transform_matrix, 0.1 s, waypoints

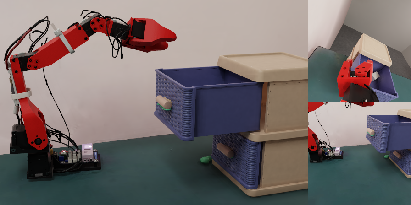R 186 10 197, 95 9 -29, 22 -86 46, 28. Camera 69 -628 287, 15 95 -27, 99 -16 0
matrix: 0.207 0.218 0.954 0.186 0.498 -0.863 0.089 0.010 0.842 0.457 -0.287 0.197; gripper: 0.028

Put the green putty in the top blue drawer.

matrix: 0.020 0.397 0.917 0.169 0.738 -0.625 0.254 0.045 0.674 0.672 -0.306 0.189
